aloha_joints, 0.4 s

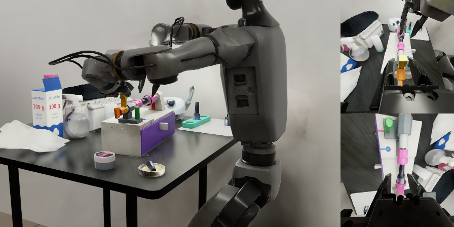R joints -94 -22 69 -4 1 79 74, 298 20 162, 26 5 -96, 95 15 26, 35. L joints -48 77 -46 13 -58 3 -69, 301 140 171, 18 -87 -45, -98 -20 0, 29. Camera -322 1008 340, 47 -86 -21, -88 -48 1
[-0.846, 1.345, -0.811, 0.222, -1.009, 0.049, -1.201, 0.35, -1.639, -0.378, 1.211, -0.064, 0.017, 1.370, 1.288, 0.43]

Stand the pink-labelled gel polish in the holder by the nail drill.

[-0.846, 1.345, -0.811, 0.222, -1.009, 0.049, -1.201, 0.36, -1.648, -0.379, 1.219, -0.053, 0.007, 1.366, 1.291, 0.44]
